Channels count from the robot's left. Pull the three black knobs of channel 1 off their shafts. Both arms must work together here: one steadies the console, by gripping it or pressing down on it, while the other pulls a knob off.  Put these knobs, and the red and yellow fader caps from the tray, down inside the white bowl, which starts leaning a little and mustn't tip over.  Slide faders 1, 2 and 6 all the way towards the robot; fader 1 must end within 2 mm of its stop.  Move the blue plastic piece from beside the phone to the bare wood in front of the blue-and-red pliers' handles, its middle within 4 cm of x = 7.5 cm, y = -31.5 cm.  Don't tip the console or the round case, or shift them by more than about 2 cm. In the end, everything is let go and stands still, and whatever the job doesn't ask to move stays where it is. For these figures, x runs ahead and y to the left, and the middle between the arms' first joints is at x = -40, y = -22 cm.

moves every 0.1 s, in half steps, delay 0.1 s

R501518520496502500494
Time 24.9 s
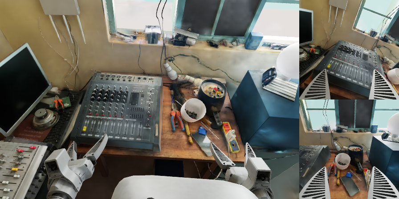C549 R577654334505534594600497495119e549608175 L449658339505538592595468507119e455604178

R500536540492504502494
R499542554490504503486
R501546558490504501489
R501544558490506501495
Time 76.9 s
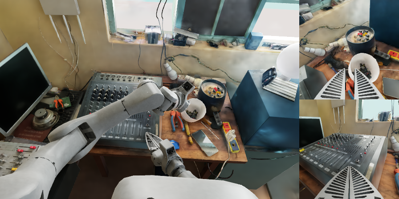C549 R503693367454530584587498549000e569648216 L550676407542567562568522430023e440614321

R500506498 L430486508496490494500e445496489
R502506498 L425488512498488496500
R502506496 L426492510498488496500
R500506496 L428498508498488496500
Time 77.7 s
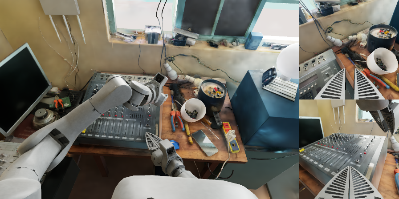C549 R503693367454530584587498549000e569648216 L521671411537567565580513441023e421616314

R500506498 L423496514500486496500
R500506498 L426494510498486494500
R500506498 L426498508496486494500
R502506498 L428498510498486496500
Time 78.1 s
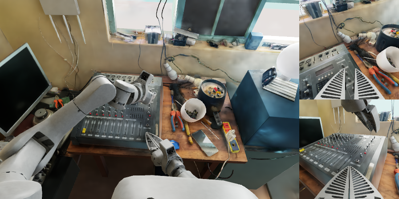C549 R503693367454530584587498549000e569648216 L506671414533567567585509449023e412614309

R502506498 L428498510498486496500
R500506498 L428498508496486494500
R500506498 L428498508498488496500
R500506498 L428500508498488496500
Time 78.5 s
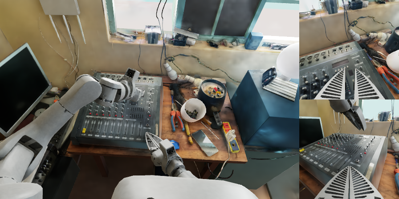C549 R503693367454530584587498549000e569648216 L492670416528567568590506457023e406613304

R502506498 L428498508498486494500
R502506496 L428498510498486494500
R500506496 L428502508496486496500
R500506498 L426504508496486498500
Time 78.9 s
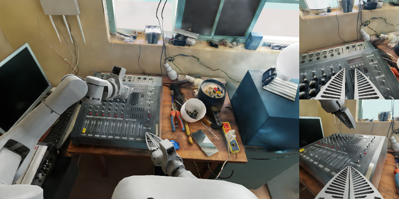C549 R503693367454530584587498549000e569648216 L476669418524568569594501467023e400611298

R500506498 L426504510498486500500
R502506498 L424504510498486500500
R502506498 L424504510498486500500
R500506498 L426504510498486500500
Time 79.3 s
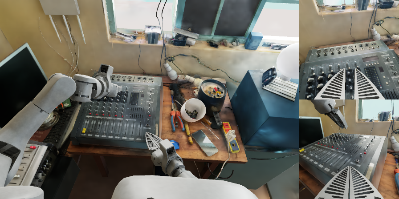C549 R503693367454530584587498549000e569648216 L463669420518569570597501474023e397609296

R500506498 L426504510498486500500
R500506498 L425502512498484500500
R502506498 L426502510498484500500
R502506498 L429506512498488500500
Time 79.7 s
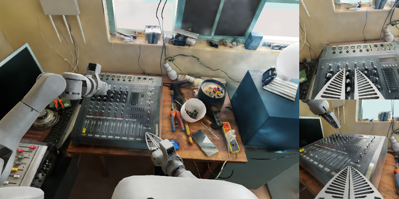C549 R503693367454530584587498549000e569648216 L448670422511570571599501484023e394607293

R500506498 L427512516498490500500
R500506498 L449506513500492500500
R500506498 L463508514
R502506498 L465518518
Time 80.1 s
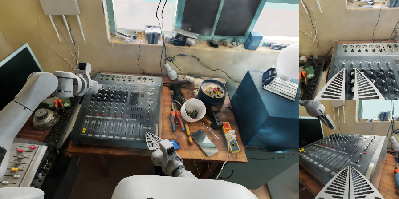C549 R503693367454530584587498549000e569648216 L437672425507571570599500490023e393605292

R502506496 L469526516
R500506496 L479524513
R500506498 L489524511
R500506498 L495524510
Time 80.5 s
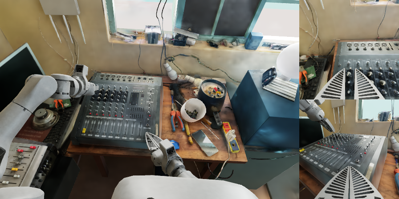C549 R503693367454530584587498549000e569648216 L432677427507571570600500490023e393605292

R502506498 L498524508
R502506498 L500524508
R500506498 L500516506
R500506498 L500510504
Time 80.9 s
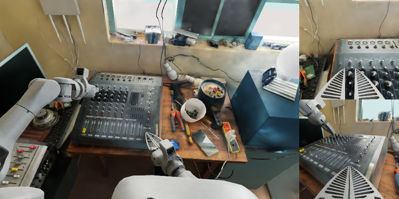C549 R503693367454530584587498549000e569648216 L432682428507571570600500490023e394606293

R500506498 L500504504502500500477
R502506498 L500500502502500500477
R502506498 L502500502500500500491
R500506498 L502500502500500500491e504510500
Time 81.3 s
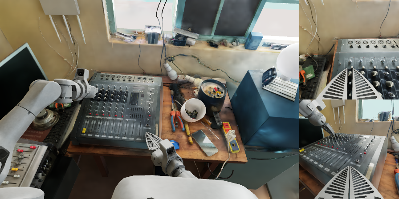C549 R503693367454530584587498549000e569648216 L431683428507571571600500491010e394607293

R500506498 L502500500500500500491e504510500
R500506498 L502500500
R502506498
R502506496
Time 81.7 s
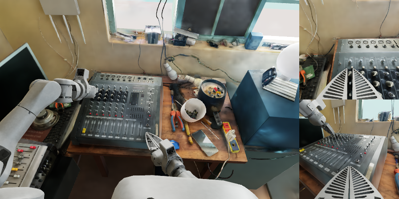C549 R503693367454530584587498549000e569648216 L431683428506571570600500491010e394608293

R500506496 L502496500
R500506498 L502488500
R500506498 L500482498
R502506498 L500472496
R502506498 L500466492
R500506498 L497454490
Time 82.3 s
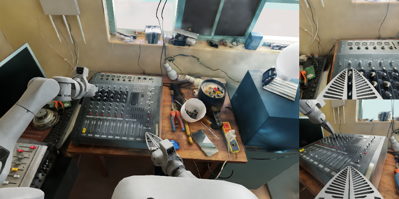C549 R503693367454530584587498549000e569648216 L432679428507571570600500491010e393607292

R500506498 L497446488
R500506498 L498462492
R502506498 L498478496
R502506498 L500490498
